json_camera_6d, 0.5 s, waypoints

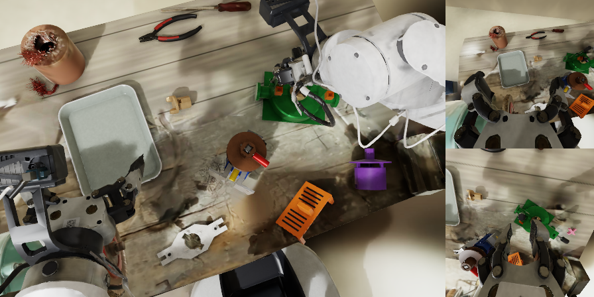R 119 -150 577, -26 -22 94, 88 -45 14, 38. L -176 23 418, -16 -69 71, 99 -15 7, 120. Camera 703, 4 -21 -98
{"right": {"position": [0.119, -0.150, 0.577], "rotation": [-0.394, -0.865, -0.311, 0.882, -0.451, 0.136], "gripper": 0.038}, "left": {"position": [-0.176, 0.023, 0.418], "rotation": [-0.060, -0.710, -0.702, 0.985, -0.154, 0.072], "gripper": 0.120}}

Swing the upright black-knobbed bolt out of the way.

{"right": {"position": [0.103, -0.158, 0.612], "rotation": [-0.389, -0.868, -0.308, 0.885, -0.445, 0.137], "gripper": 0.036}, "left": {"position": [-0.176, 0.023, 0.418], "rotation": [-0.060, -0.710, -0.702, 0.985, -0.154, 0.072], "gripper": 0.120}}
